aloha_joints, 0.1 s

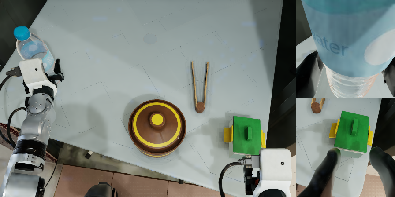R joints 29 -64 -33 -46 81 55 -25, 237 -250 115, 79 -3 -62, 7 -99 14, 34. L joints -34 22 -1 45 -28 5 11, 449 294 71, 91 31 -27, 32 -95 1, 62. Camera 88 -32 681, 43 5 -90, 11 -99 0
[-0.598, 0.384, -0.009, 0.793, -0.490, 0.081, 0.194, 0.88, 0.509, -1.118, -0.567, -0.810, 1.421, 0.952, -0.444, 0.48]

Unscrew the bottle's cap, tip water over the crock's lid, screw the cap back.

[-0.554, 0.404, -0.047, 0.624, -0.484, 0.171, 0.235, 0.30, 0.369, -1.241, -0.508, -0.785, 1.581, 0.975, -0.497, 0.49]
